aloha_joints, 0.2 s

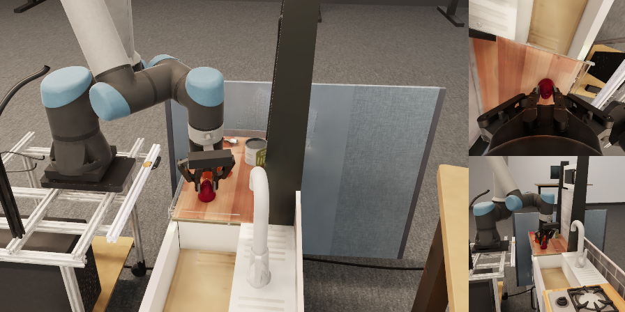R joints -220 -85 143 -139 -84 34, 336 -74 41, -5 17 -98, -96 -27 0, 26. Camera 490 -933 668, -9 84 -53, 99 10 0
[-3.836, -1.488, 2.497, -2.431, -1.473, 0.594, 0.31]

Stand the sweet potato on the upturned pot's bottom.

[-3.836, -1.498, 2.494, -2.417, -1.473, 0.594, 0.00]
